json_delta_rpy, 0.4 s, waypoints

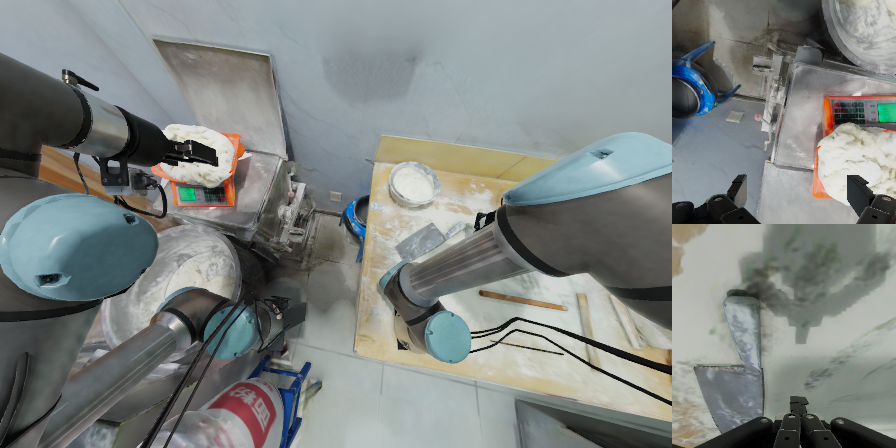R 311 -499 82, -33 47 -82, -82 -57 0, 0. L 363 338 412, 46 0 -89, -1 100 0, 87. Camera 70 14 754, 39 1 -92, 2 -100 0

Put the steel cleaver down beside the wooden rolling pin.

{"right": {"position": {"x": 40.7, "y": 27.9, "z": -0.3}, "rotation": {"roll": -0.1, "pitch": 0.0, "yaw": 0.1}}}
